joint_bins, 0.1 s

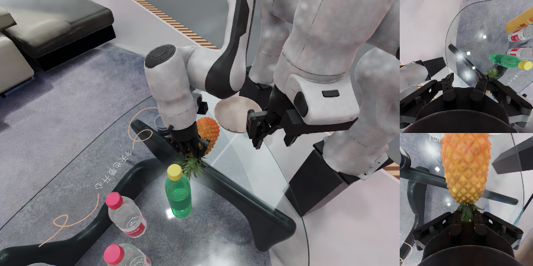R joints 8 27 23 -116 5 141 115, 505 90 96, -11 21 -97, -70 68 22, 22. L joints 24 -34 -23 -147 -16 115 -107, 378 235 296, 1 -2 -100, 96 -29 1, 58. Camera 624 417 666, -24 -56 -79, -92 40 0

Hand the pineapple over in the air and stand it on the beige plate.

122 122 133 122 140 133 117 0 127 128 126 129 127 127 125 173
